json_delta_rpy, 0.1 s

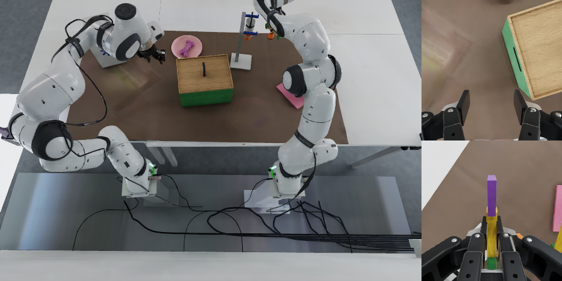R 739 -323 281, 17 -24 -96, -80 -60 1, 12. L 425 280 315, 23 -5 -97, -18 -98 1, 58. Camera -310 20 1193, 36 -1 -93, 1 -100 1

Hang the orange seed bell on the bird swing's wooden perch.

{"right": {"position": {"x": -1.3, "y": -0.1, "z": -5.7}, "rotation": {"roll": 0.0, "pitch": 0.3, "yaw": -0.2}, "grip": 0.00}, "left": {"grip": 0.65}}
